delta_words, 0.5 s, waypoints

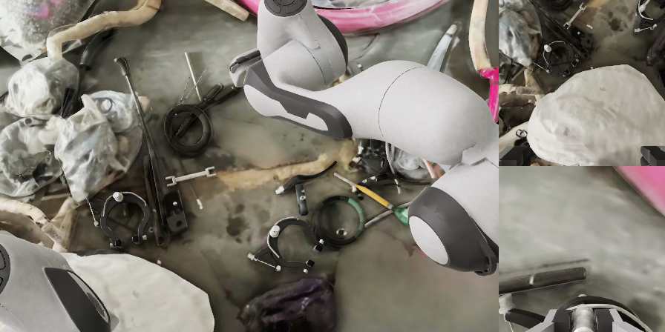R 59 1128 495, 1 100 1, 91 -1 41, 16. L -262 863 46, 0 100 1, 80 0 -60, 77. Camera 1176, 0 97 25, 100 0 0

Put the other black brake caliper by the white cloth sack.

R up 17 tipnear 1 close 16 L open 1
